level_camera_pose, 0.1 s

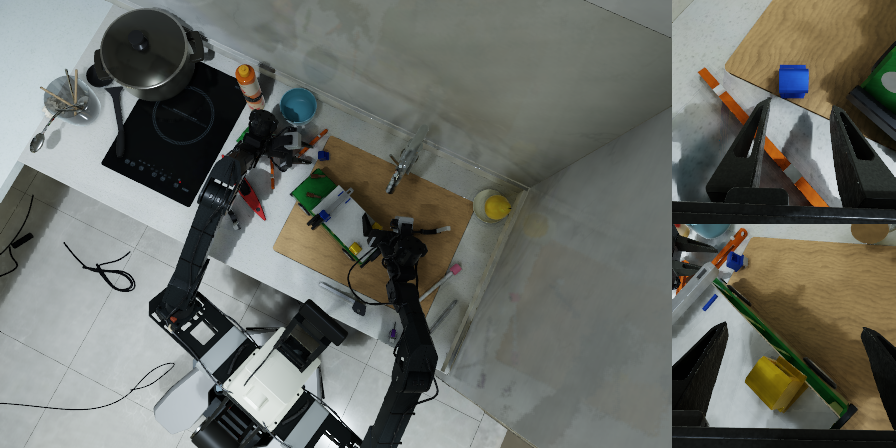R 132 1321 224, -20 50 84, 92 39 -2, 93. L -76 1414 440, 86 51 -1, -2 1 -100, 40. Camera 1458, 1 99 16, 100 -1 0
R533830306480550584592539498093 L481853360586551499498501400040

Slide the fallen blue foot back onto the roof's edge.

L482854360588548500500499400041
